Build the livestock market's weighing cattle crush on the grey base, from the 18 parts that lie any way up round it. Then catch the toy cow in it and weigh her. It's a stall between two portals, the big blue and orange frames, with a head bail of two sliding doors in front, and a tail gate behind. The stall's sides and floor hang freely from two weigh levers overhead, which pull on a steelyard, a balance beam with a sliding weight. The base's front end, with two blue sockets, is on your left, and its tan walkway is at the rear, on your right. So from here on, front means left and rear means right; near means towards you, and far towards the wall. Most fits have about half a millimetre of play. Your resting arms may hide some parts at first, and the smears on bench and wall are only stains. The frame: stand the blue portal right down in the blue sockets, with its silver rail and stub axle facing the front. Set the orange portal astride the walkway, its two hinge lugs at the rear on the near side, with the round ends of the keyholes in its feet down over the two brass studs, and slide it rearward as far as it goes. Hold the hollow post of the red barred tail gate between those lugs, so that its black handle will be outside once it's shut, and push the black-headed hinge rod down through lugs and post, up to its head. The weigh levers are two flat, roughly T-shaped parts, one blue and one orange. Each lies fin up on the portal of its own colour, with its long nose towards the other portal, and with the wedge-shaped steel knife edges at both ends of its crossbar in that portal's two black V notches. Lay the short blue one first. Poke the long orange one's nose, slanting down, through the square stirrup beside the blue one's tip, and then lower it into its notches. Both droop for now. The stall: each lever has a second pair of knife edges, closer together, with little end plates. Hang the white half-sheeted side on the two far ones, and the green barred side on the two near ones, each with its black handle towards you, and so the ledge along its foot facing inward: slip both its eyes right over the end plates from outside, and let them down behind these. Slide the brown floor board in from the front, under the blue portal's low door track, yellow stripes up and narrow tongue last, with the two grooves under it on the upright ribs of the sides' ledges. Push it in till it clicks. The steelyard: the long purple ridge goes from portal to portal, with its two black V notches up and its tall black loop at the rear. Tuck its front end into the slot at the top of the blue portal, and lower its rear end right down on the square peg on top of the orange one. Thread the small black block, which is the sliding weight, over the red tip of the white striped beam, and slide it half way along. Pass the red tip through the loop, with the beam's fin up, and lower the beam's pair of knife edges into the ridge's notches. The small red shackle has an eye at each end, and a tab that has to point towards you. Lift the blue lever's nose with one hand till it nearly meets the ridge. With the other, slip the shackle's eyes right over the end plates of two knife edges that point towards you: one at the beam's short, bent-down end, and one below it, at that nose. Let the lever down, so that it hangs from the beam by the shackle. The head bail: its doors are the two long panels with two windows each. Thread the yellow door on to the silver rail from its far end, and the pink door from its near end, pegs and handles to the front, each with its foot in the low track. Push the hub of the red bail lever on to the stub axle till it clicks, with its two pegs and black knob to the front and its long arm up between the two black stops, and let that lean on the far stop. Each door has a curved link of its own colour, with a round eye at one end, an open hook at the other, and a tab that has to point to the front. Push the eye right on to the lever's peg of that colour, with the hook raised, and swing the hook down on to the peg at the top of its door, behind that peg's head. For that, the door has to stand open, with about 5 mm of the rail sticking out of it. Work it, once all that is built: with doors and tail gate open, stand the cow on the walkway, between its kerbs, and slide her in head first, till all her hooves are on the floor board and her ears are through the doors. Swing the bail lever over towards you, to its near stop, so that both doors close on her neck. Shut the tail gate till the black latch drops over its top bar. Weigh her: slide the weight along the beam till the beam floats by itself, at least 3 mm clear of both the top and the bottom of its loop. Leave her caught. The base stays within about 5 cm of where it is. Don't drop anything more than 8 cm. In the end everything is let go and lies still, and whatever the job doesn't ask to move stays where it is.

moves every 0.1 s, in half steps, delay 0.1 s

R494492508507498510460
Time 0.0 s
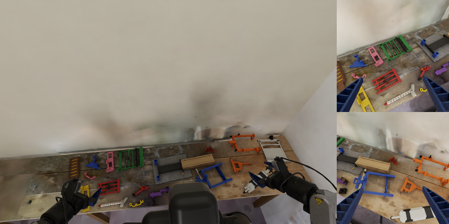C550 R605716337461559571588501547102e621706234 L399719321523560577595502470102e400716219

R485484513513496523460
R481472521522496539460
R477462529528494549469e494550504
R477456529527494557481e494556510
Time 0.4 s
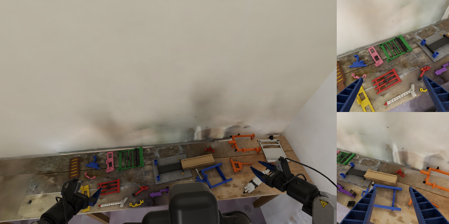C550 R600711341448540576585513551050e620713235 L399719321523560577595502470102e400716219

R481458527523494559494
R483454527523494561500
R485454525521496561500
R487458525517496563500
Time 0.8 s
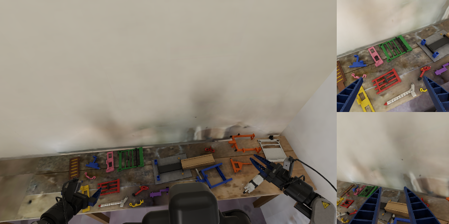C550 R596701346436501577571538559038e619726238 L399719321523560577595502470102e400716219

R487460525513494565500
R489466525509492565500
R491470528505492564500
R488480531499492564500
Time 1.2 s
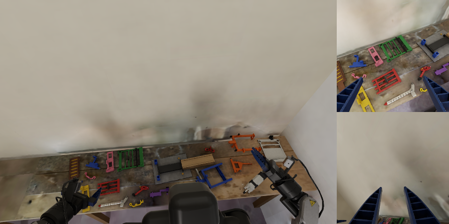C550 R595693352442465574545561565038e614741244 L399719321523560577595502470102e400716219

R484486533493490564500
R480496537487486561500
R476504541483486559500
R466516546475484557500
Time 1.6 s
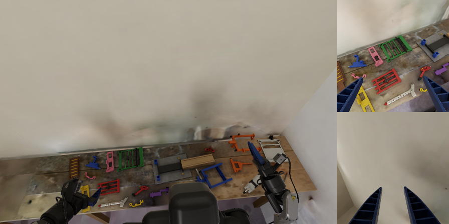C550 R593691360458447574508579561038e608750248 L399719321523560577595502470102e400716219

R455524550471480555500
R441538551464478546500
R429546553458476542500
R415558552452474532500
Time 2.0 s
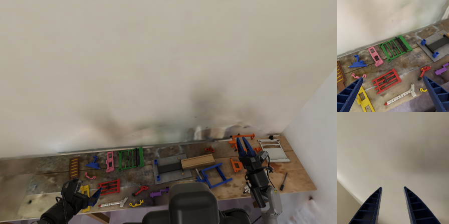C550 R584697371469451582468586539038e608751250 L399719321523560577595502470102e400716219

R405568549449472525500
R402578543447472513500
R398584537450472505500
R401584527450474497500
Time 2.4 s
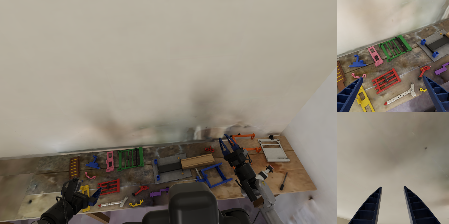C550 R566712381459478589449586498038e619739257 L399719321523560577595502470102e400716219

R403582517452474492500
R410576503457474486500
R420574496459478482500
R434566491465482478500
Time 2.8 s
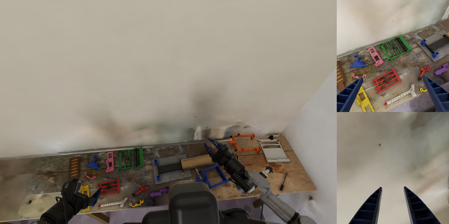C550 R547729384443511582457581459038e630719273 L399719321523560577595502470102e400716219

R443558485469484476500
R457546484475486479500
R465536484481488481500
R475530485485492483500
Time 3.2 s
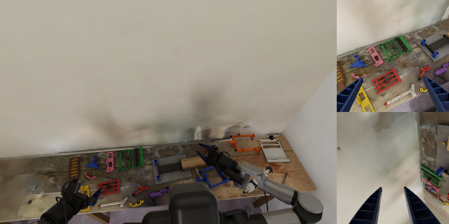C550 R536741381439537570474574438038e630699288 L399719321523560577595502470102e400716219

R479524487489494483500
R477526481487492483500
R475528477485490483500
R477534471481490477500
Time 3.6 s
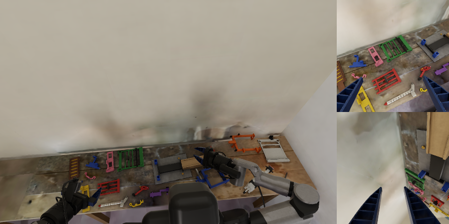C550 R532748377441552561486569429038e627693295 L399719321523560577595502470102e400716219

R478542467477490471500
R482542461478490467500
R488542457478490465500
R496542458480490463500
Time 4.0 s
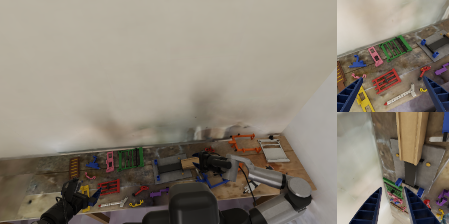C550 R530759369452575547506556417038e623695304 L399719321523560577595502470102e400716219

R504542458480492461500
R516540459478492455500
R524536463478492453500
R536530468481494449500
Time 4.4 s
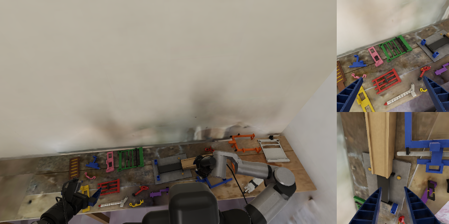C550 R533768359478593530525536410038e613700318 L399719321523560577595502470102e400716219

R550528468481496443500
R553516473483498443500
R555508477485500447500
R541508486490500461500e446476529
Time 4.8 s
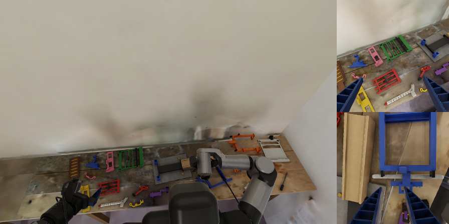C550 R545773353517597517537510407038e599701330 L399719321523560577595502470102e400716219

R526512493493500476500e463470518
R516506501499500488500
hold
hold
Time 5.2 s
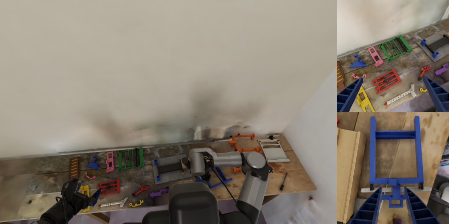C550 R550775351532594513537500407038e592698334 L399719321523560577595502470102e400716219

hold
R504518502
R508536502
R512544501
R514544501e500496500
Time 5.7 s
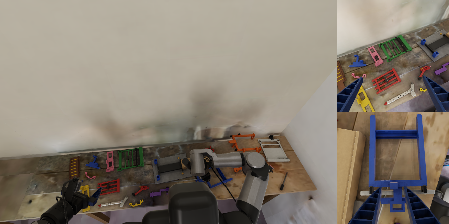C550 R551779352532594514537501407038e593699334 L399719321523560577595502470102e400716219

R512534501e496486500
R514520505
R506508504
R504502502
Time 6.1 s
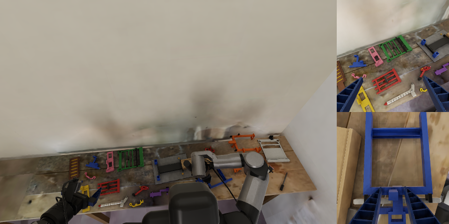C550 R552785352532594513538500407038e593699334 L399719321523560577595502470102e400716219

hold
hold
R500500500500502498462
R500500500500502498462
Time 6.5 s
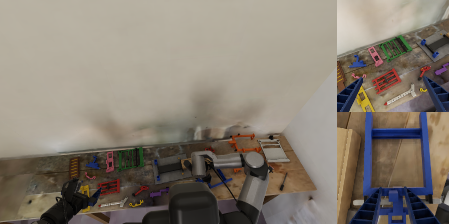C550 R553785352532594513537500407030e593699334 L399719321523560577595502470102e400716219

R500502500500500500478
R500500500500500500487
R500500500500500500487
R500500500500500500487
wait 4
R500482500
R500464500
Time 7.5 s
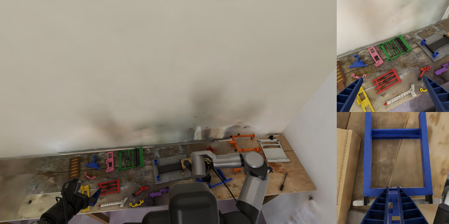C550 R553785352532594513537500407014e593698333 L399719321523560577595502470102e400716219

R504444496498502508490
R510432491493506514490
R482408503489514529490e542446464
R447390511482518545490e534450466
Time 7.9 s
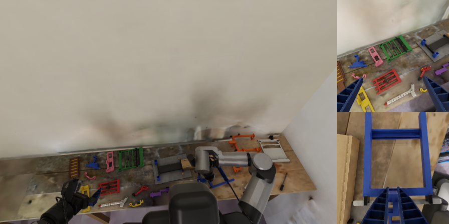C550 R553774349525597506534496406014e598693330 L399719321523560577595502470102e400716219

R420390532486522549490
R408402535488522547490
R394420537490516546490
R384432540492514544490
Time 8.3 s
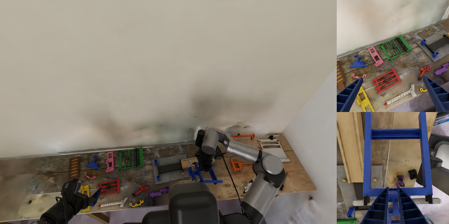C550 R537753353491599492522494403014e600687327 L399719321523560577595502470102e400716219

R378444538492512544490
R376450538492512544490
R378460538494510544490e460546530
R374466540494506546490e458556530
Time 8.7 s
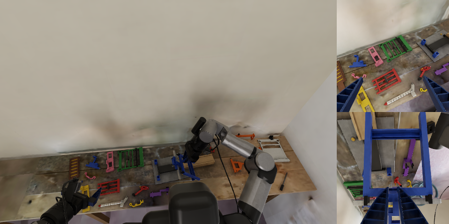C550 R511742361460591488516494401014e593690332 L399719321523560577595502470102e400716219

R370478538493504552490
R372486538495504554490
R392508531495500554490
R407522525495496556490e464614502
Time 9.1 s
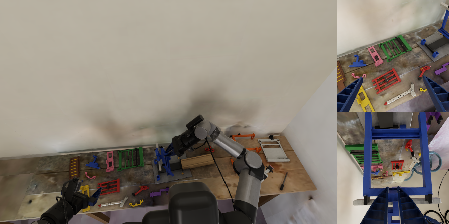C550 R485738369430570487516498401014e586703337 L399719321523560577595502470102e400716219

R447536515494496538490e474598495
R476538505495498524490
R494518504498500510490
R498504500
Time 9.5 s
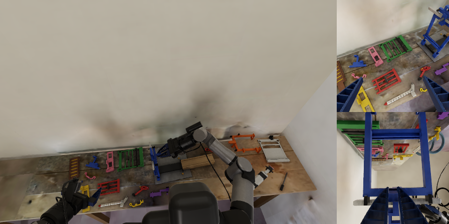C550 R475745372416551484519500402014e581719336 L399719321523560577595502470102e400716219

R498494500
R498494500
R498494500
R498494500
R498494500
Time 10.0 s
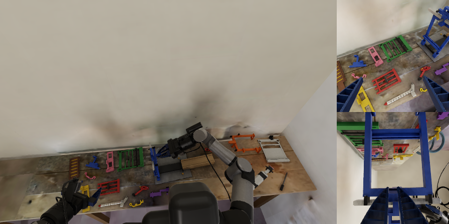C550 R475746372415551484519499402014e581720336 L399719321523560577595502470102e400716219

R498496500
hold
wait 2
R498502498
R498506498
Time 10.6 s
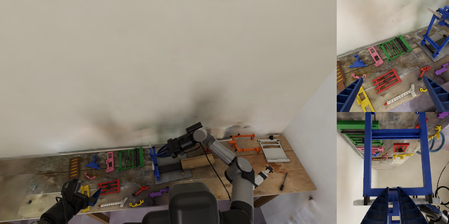C550 R475745372415551484519500402014e581720336 L399719321523560577595502470102e400716219

R498508496
R498510496
R498510498
R500512498
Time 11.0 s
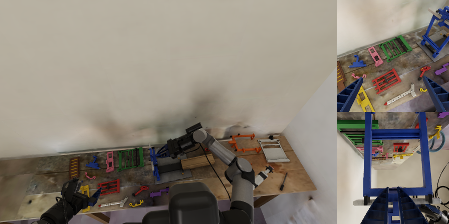C550 R475746371415550484519500402014e581720336 L399719321523560577595502470102e400716219

R500512500
R500512500
R500512500
R502512502
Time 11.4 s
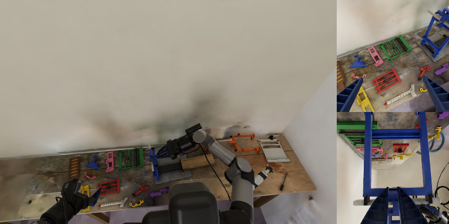C550 R474747371415550484519500402014e581721336 L399719321523560577595502470102e400716219

R502512502
R502512502
R502514502
R502514500
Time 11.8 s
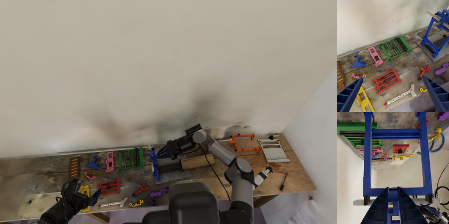C550 R474748371415550484519500402014e581722336 L399719321523560577595502470102e400716219

R502512500
R500512500
R500514500
R502514500
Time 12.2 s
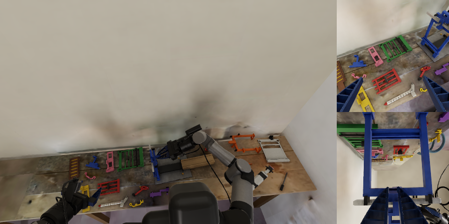C550 R474750371415550484519500402014e581722335 L399719321523560577595502470102e400716219

R502514500
R500512500
R500512500
R502514500
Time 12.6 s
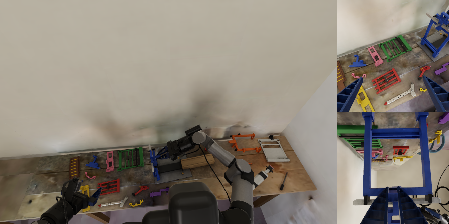C550 R474751371415550484519500402014e581723335 L399719321523560577595502470102e400716219

R502514500
R502514500
R502512500
R502514500
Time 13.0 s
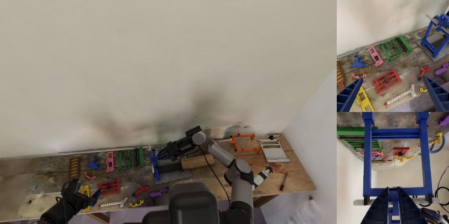C550 R474752371415550484519500402014e581724335 L399719321523560577595502470102e400716219

R502514500
R502514500
R502514500
R502514500
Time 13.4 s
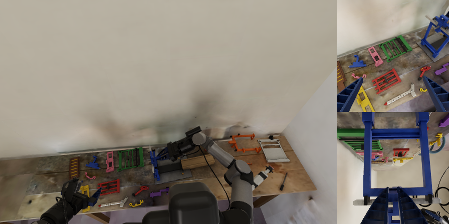C550 R474754371415550484519500402014e581725335 L399719321523560577595502470102e400716219

R502514500
R502514500
R502514500
R502516500
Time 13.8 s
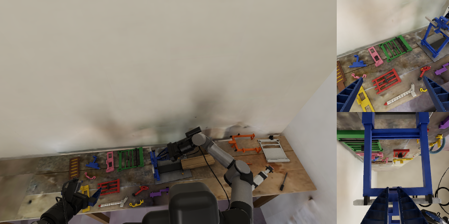C550 R474755371415550484519500402014e581725335 L399719321523560577595502470102e400716219

R502514500
R502510500
R502508500
R502508500
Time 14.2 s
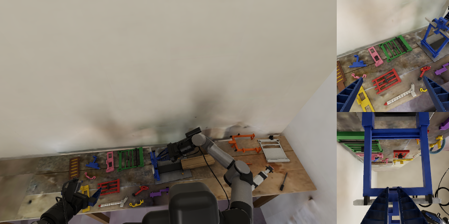C550 R474756371415550484519500402014e581726334 L399719321523560577595502470102e400716219

R502506500
R502504500
R500504500
R500504500
R500504500
R500500500
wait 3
R500500500500500500514
R500500500500500500508
R500500500500500500505
hold
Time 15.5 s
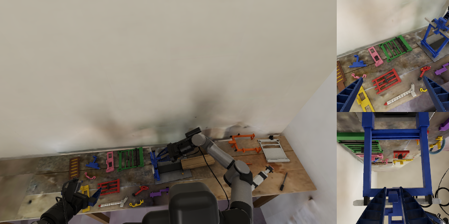C550 R474757371415550484519500402023e580726335 L399719321523560577595502470102e400716219

hold
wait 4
R512492503
R522486505
R536478508
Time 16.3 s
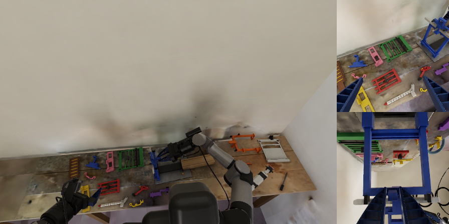C550 R476756371415550484519499402022e581725334 L399719321523560577595502470102e400716219

R542474506
R528484505
R510494502
hold
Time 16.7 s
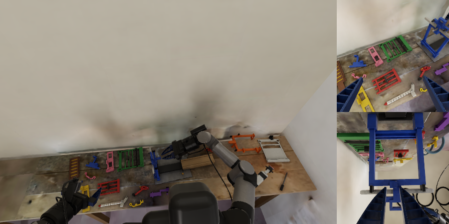C550 R482752373415550484518500402022e585723334 L399719321523560577595502470102e400716219

hold
hold
R516498503508500498516
R532498506518500495516
R564500511537500488509
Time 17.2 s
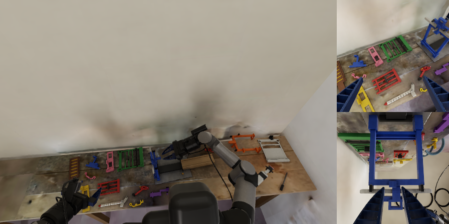C550 R484752373416552486519503402033e588722333 L399719321523560577595502470102e400716219

R585498512551498481500
R611498516555494477500
R625498514555492475500e583476448
R635502519549492474500e575482442
